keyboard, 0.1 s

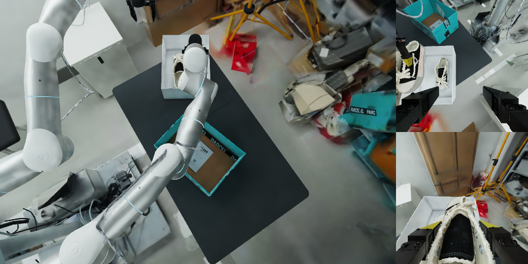R -11 1047 754, -1 74 67, 100 0 2, 69. L -269 934 853, -1 96 -28, -100 0 0, 84. Camera 1309, 0 96 26, 100 0 0

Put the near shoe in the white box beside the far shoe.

R> d1 f7 w1 l1 x41
